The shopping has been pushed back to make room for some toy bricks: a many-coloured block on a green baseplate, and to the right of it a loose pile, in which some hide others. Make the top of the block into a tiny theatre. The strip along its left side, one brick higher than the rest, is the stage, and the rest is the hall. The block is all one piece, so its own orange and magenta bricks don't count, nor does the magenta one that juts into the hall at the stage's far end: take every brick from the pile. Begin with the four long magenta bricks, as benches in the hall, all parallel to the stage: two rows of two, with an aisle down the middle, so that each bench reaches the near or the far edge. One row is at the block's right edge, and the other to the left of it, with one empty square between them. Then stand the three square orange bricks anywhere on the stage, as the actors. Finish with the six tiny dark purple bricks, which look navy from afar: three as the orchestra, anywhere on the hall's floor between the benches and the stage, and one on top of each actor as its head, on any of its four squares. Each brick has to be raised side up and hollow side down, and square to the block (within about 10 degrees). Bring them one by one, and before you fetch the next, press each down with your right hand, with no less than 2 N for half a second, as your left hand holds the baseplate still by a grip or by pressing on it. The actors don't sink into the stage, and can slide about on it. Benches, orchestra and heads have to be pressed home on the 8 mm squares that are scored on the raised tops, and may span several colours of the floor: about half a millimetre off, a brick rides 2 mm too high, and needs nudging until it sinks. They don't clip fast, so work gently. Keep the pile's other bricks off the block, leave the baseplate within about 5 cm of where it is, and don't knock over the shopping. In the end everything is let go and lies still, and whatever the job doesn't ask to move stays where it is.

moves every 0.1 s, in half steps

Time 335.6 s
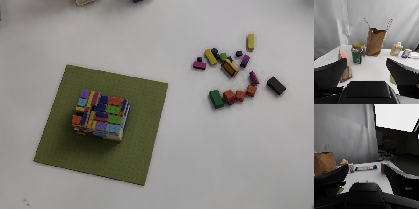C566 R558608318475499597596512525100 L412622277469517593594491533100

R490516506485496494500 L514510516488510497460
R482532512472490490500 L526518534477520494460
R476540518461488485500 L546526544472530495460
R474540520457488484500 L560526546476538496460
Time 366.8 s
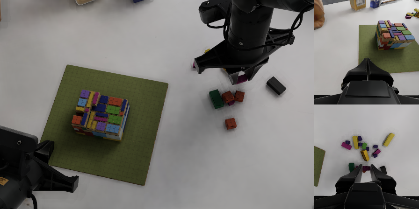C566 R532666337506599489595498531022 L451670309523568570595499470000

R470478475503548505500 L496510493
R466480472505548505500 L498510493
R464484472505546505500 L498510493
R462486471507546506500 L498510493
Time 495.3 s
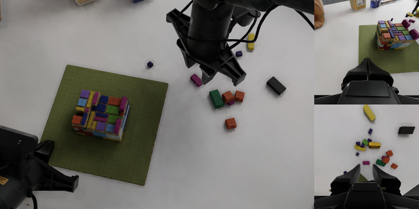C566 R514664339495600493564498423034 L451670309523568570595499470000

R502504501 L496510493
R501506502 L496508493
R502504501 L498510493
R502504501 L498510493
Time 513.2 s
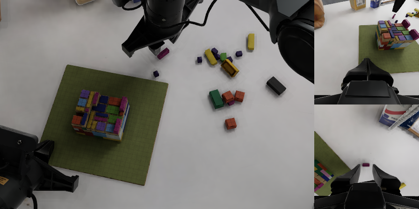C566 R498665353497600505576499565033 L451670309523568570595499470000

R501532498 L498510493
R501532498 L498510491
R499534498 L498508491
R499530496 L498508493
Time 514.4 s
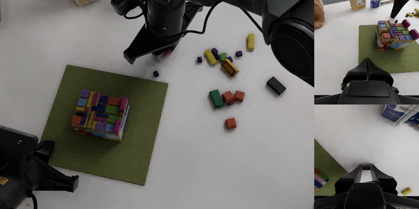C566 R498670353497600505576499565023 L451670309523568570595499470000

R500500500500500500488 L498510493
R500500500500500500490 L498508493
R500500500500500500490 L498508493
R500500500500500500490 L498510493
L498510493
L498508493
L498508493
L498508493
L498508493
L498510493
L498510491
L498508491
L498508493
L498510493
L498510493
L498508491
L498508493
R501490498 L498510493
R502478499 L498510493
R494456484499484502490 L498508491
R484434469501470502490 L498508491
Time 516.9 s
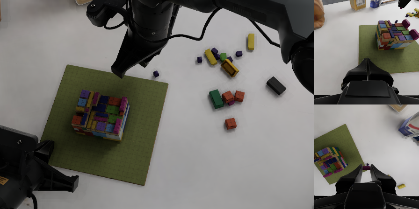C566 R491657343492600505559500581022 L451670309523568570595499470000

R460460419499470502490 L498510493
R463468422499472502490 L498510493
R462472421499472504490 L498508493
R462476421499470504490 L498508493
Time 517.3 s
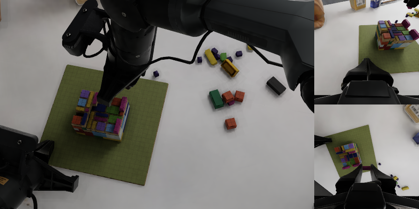C566 R484652329490599504543501590022 L451670309523568570595499470000

R464486428499470504490 L498510493
R469496438499470504490 L498510493
R474502449499474502490 L498508493
R478502461499478502490 L498508493
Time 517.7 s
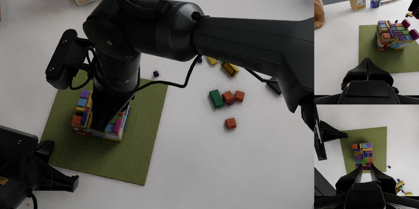C566 R479653318489599501529502596022 L451670309523568570595499470000

R484498477501486504490 L498510493
R489504487501490504490 L498510493
R492510490501494502490 L498508493
R492512492501494502490 L498508493
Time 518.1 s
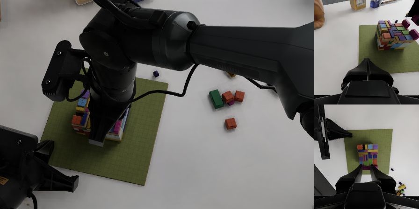C566 R478654316488599501525502597022 L451670309523568570595499470000

R492514492499494502490 L498510493
R491514493 L498510493
R494512492 L496508493
R494508492 L498508493
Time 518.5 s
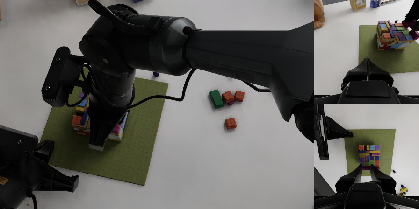C566 R477656315488599501523502597022 L451670309523568570595499470000

R494506492 L498510493
R494506492 L498510493
R493504494 L496508493
R495502496 L498508493
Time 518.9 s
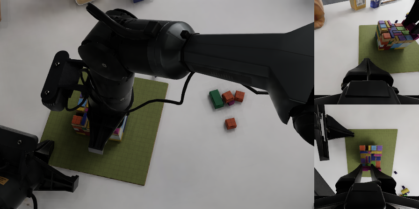C566 R477657314488599500523502597022 L451670309523568570595499470000

R497500497 L498510493
R496498499 L498510493
R497498497 L498508493
L498508493
L498510493
L498510493
L498508493
L498508493
L498510493
L498510491
L498508493
R498504499 L498508493
R496510499 L498510493
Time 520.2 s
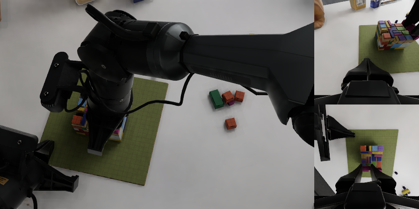C566 R477657314487599500522503597022 L451670309523568570595499470000

R495516496501500502490 L498510491
R497520495 L498508493
R499516496 L498508493
R501510498 L498510493
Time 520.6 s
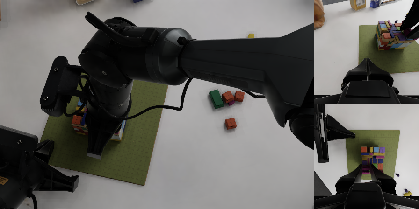C566 R476659313486599501522502598022 L451670309523568570595499470000

R502506501 L498510493
R502504501 L496510493
R502504501 L496508493
R502504501 L498508493
R502504501 L498510491
R502504501 L498510491
L498508493
L498508493
L498510493
L498510493
L498508493
L498508493
L498510493
R498502499 L498510493
R496502499 L498508493
R497502497 L498508493
R497502495 L498510493
R498502493 L498510493
R496502493 L498508493
R496502493 L498508493
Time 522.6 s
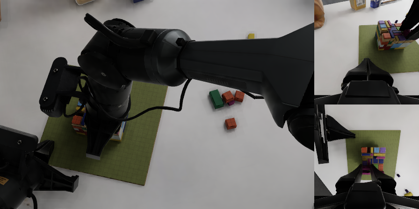C566 R475659313486599501522502597022 L451670309523568570595499470000

R495502495 L498510493
R495502496 L498510493
R495502496 L498508493
R497500495 L498508493
R497500497 L496510493
R497500497 L496510493
R497500497 L498508493
R497500497 L498508491
R497500497 L498510491
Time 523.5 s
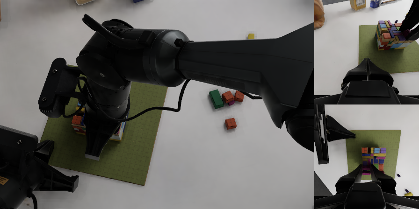C566 R475660313487599501522502597022 L451670309523568570595499470000

R497500497 L498510493
R497500497 L498508493
L498508493
L498510493
L498510493
L498508493
L496508493
R500500500 L496510493
R499498504 L498510493
L498508493
L498508493
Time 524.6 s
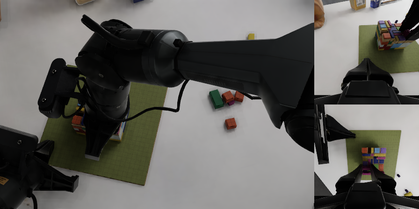C566 R475660313487599501522502597022 L451670309523568570595499470000

L498510493
L498510491
R501498502499500502514 L498508491
R501498502499500502514 L498508493
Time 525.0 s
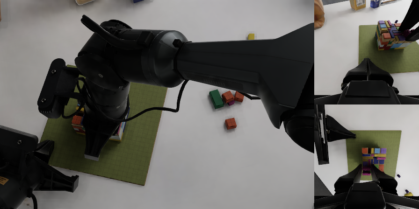C566 R475660313486599501522502597029 L451670309523568570595499470000

R501498502499500502510 L498510493
R506496508 L498510493
R508496508 L498508491
R507496506 L498508491
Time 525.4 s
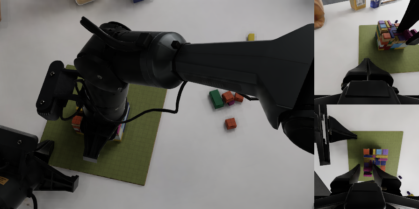C566 R474660312486599500522503598035 L451670309523568570595499470000

R505490504 L498510493
R505484504 L498510493
R505478504 L498508493
R505472504 L498510491
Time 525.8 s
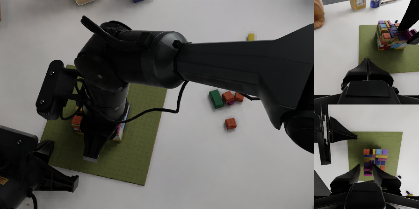C566 R474659312485599500521503598035 L451670309523568570595499470000

R505476504 L498510493
R503480503 L498508493
R503486505 L498508493
R503488505 L498510493
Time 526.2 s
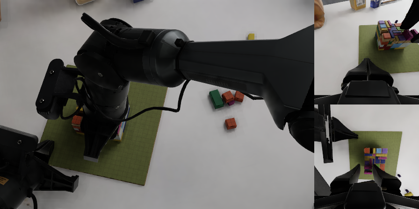C566 R475658312486599500521503598035 L451670309523568570595499470000

R500486506 L498510493
R500486506 L498510493
R501490504 L498508493
R501494504 L498508493
R501498502 L498510493
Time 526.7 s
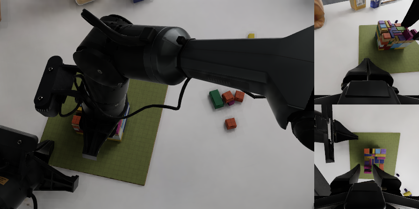C566 R475657312486599500521503598035 L451670309523568570595499470000

L498510493
L498508493
L498508493
L498510493
R503500503500500500465 L498508493
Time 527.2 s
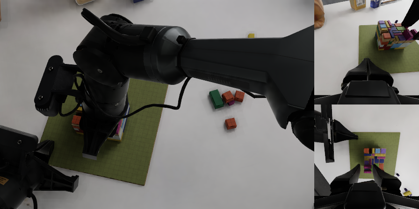C566 R475657312486599500522503598028 L451670309523568570595499470000

R505498505500500500465 L496508493
R507500506500500500479 L496510493
R507500504 L498510493
R506502502 L498508491
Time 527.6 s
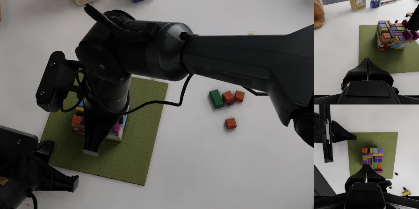C566 R475656313485599500523503597000 L451670309523568570595499470000

R504502499 L498508491
R505510497 L498510493
R504516495 L498510493
R504520495 L498510493
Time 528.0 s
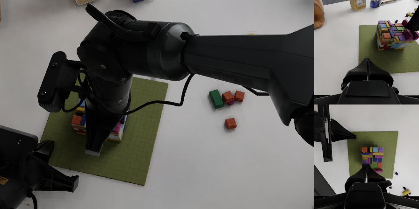C566 R476657313486599500523503597000 L451670309523568570595499470000

R501522498 L498508493
R499524498 L498508493
R499526498 L498510493
R499522498 L498510493
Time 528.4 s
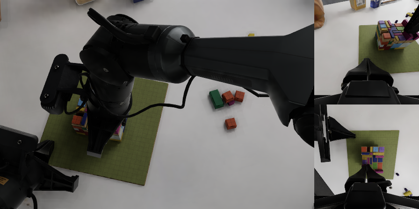C566 R476658313485599500523503597000 L451670309523568570595499470000

R499518498 L498508493
R499516498 L498508493
R499516496 L498510493
R499518496 L498510493
R501516498 L498508493
R501514498 L498508493
R501514498 L498510493
R501514498 L498510493
R501514498 L498508493
R501514498 L496508493
R501514498 L496510493
R501514498 L498508493
R501514498 L498508491
R501514498 L498510491
R501514498 L498510493
R501514498 L498508493
R502492499 L498508493
R502472499 L498510493
R502474499 L498510493
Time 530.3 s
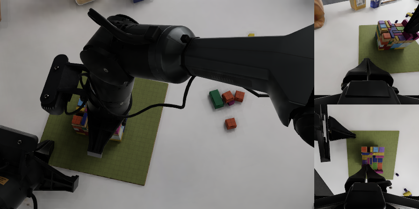C566 R476658313485599501522503598000 L451670309523568570595499470000

R502478499 L498508493
R513470504500488492500 L498508493
R525460507500474485500 L498510493
R552458514501466482527 L498510493
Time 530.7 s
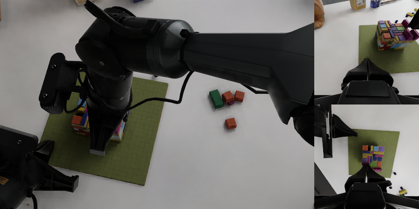C566 R478655314490599499514503599004 L451670309523568570595499470000

R575466523501462480527 L498508493
R565474520502472484519 L498508493
R571482520502476486500 L498510493
R580488520502476486500 L496510493
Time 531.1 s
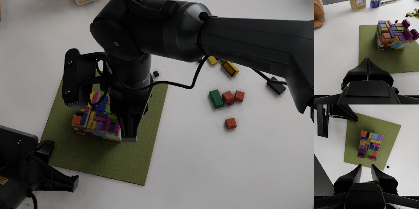C566 R488653317498600498498502600026 L451670309523568570595499470000

R585490521502476486500 L496508493
R588492526504474485500 L498508493
R590494527504474485500 L498510491
R586496526504476487500 L498510491
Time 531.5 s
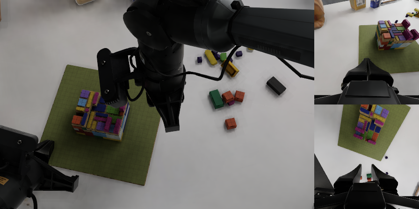C566 R501654321505600500485501599026 L451670309523568570595499470000

R588500526506476487500 L498510493
R588502526506474487500 L498508493
R584504527506474487500 L498508493
R576506527507474489500 L498510493
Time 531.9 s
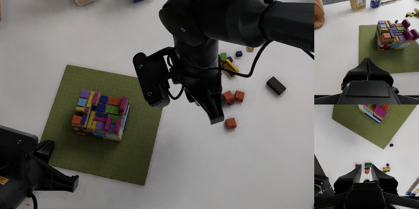C566 R514655324512599501473502596026 L451670309523568570595499470000

R564508524509476490500 L498510493
R554506521508478492500 L498508493
R545504519508482492500 L496508493
R529498514505488495500 L496510493
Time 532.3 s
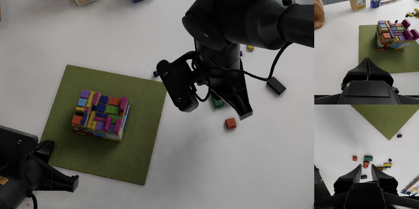C566 R524658327517598506461501592026 L451670309523568570595499470000

R522500512505490497500 L498510493
R518502509505492497500 L498508493
R518504509505492497500 L498508491
R516502509505494497500 L498510493
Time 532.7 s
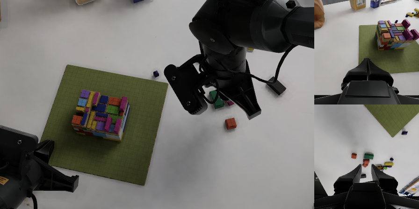C566 R527660328518598508456500590026 L451670309523568570595499470000

R516502509503494497500 L498510491
R517504507503494497500 L498508493
R517504507503494497500 L498510493
R513502506 L498510493
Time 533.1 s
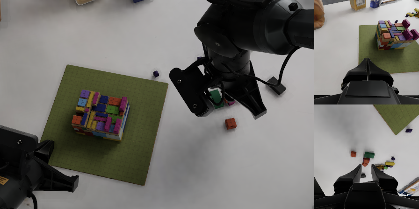C566 R529662329519598510453500588026 L451670309523568570595499470000

R509498505 L498510491
R505494504 L498508493
R504494501 L498508493
R506494502 L498510493
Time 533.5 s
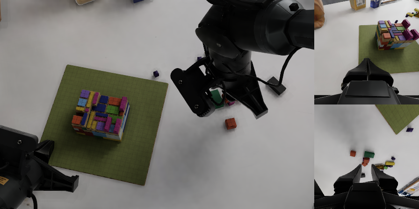C566 R529662329519598511452500588026 L451670309523568570595499470000

R503496503 L498510493
R501496502 L498508493
R499496502 L498510493
L498510493
L498508493
L498508493
L498510493
L498510493
R499510498500504500500 L498508493
R497518497500506500500 L498508493
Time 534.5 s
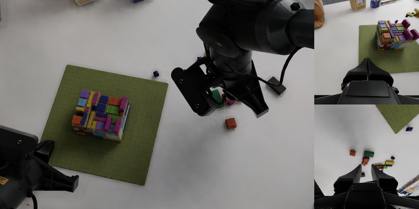C566 R529662330519598511452499588026 L451670309523568570595499470000

R497524495500508500500 L498510493
R497526495 L498510493
R498526493 L498508493
R498526493 L498508493
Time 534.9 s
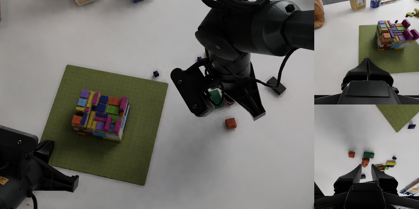C566 R529664330520597511456499590026 L451670309523568570595499470000

R500528494 L496510493
R499528496 L498508493
R499524496 L498508493
R499518496 L498510493
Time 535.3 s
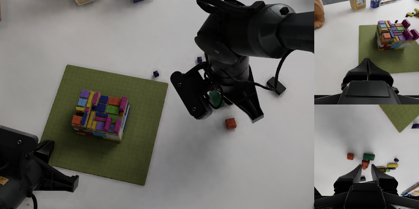C566 R529667330520597511456499590026 L451670309523568570595499470000

R500514494 L496510493
R500512494 L498510493
R500510494 L498508493
R500508494 L498508491
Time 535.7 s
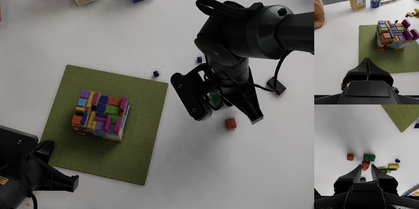C566 R529668329520597510456499590026 L451670309523568570595499470000

R499504496 L498510493
R499502498500500500482 L498510493
R498502499500500500482 L498508493
R500500500500500500490 L498508491
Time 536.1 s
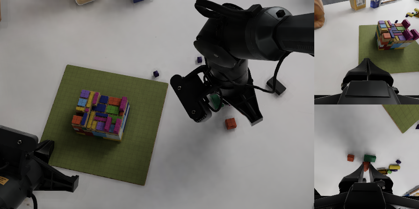C566 R529668329520597510456500590014 L451670309523568570595499470000

R500500500500500500495 L498510491
R500500500500500500495 L498510493
R500500500500500500495 L498508493
R500500500500500500504 L498508493
L498510493
L498510493
L498508493
L498508493
L498510493
L496510493
L496508493
L498508493
L498510491
L498510491
L498508493
L498508493
R501490498 L498510493
R501478498 L498510493
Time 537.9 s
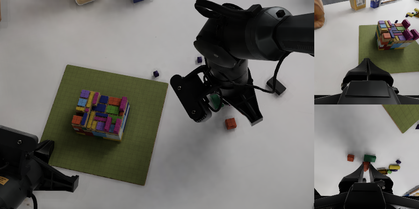C566 R529668329520597510456499590014 L451670309523568570595499470000

R492470498495506511500 L498508493
R482464497490512522500 L498508493
R462470494488518530500 L498510493
R448480494487520534500 L498510493
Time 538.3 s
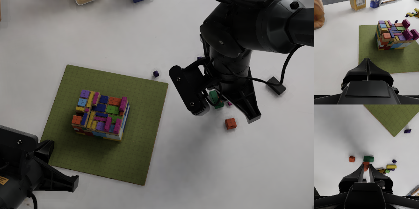C566 R526665328511599505461499592014 L451670309523568570595499470000

R439494494488520536500 L498510493
R437504495490520537500 L498510493
R446516500493518533500 L498508493
R460526501493516527500 L498508493
